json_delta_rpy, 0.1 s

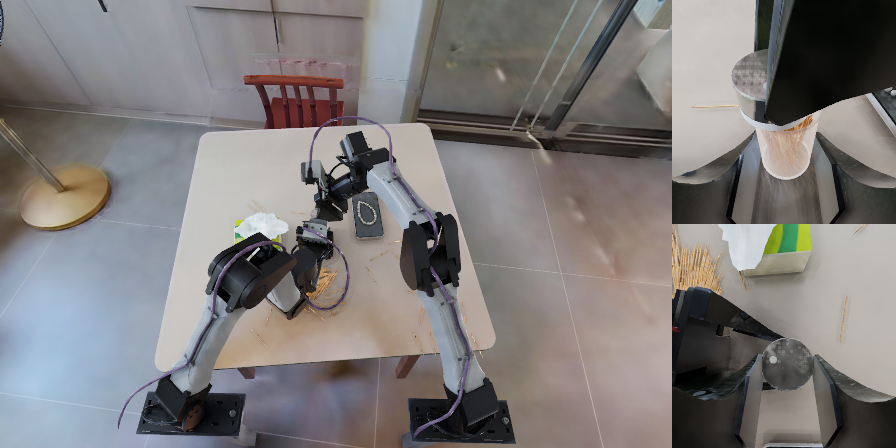R 465 37 94, -8 79 -60, 100 8 -3, 40. L 459 32 27, 99 -15 1, -15 -99 -1, 41. Camera -101 -18 869, 57 1 -82, 2 -100 1

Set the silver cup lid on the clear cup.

{"right": {"position": {"x": 0.0, "y": -0.1, "z": -0.6}, "grip": 0.33}, "left": {"grip": 0.38}}
